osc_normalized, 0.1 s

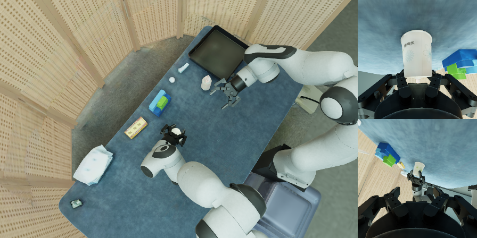R 482 -267 178, 32 87 -39, -92 20 -33, 85. L 572 -63 73, 7 -82 -56, 100 5 4, 46. Camera 398 184 1262, 16 -24 -96, -82 -57 0

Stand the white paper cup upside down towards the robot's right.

[0.000, -0.002, 0.002, 0.000, 0.000, 0.000, -1.00, -0.009, 0.008, 0.039, 0.000, 0.000, 0.000, -0.08]
